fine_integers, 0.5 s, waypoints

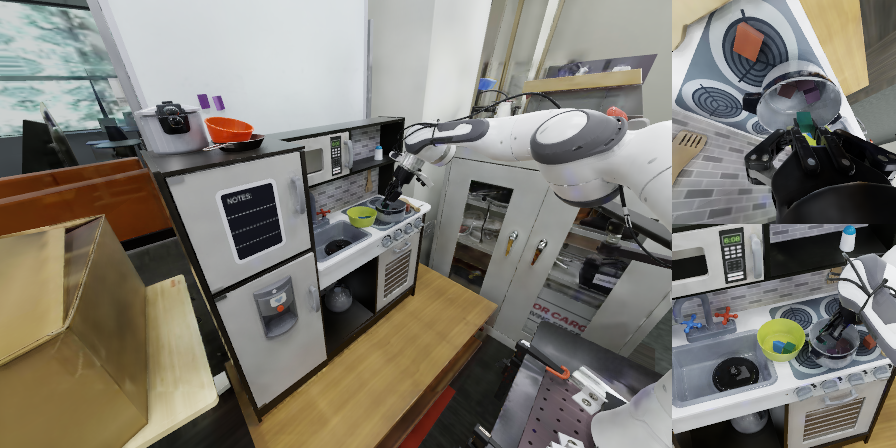R 765 -280 64, 28 40 -87, -73 68 7, 24. Camera 204 456 479, 67 -56 -48, -66 -75 -5
76492,-28029,6411,-10394,24741,3666,2436

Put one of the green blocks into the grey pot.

77002,-28155,3972,-10410,24628,3498,0
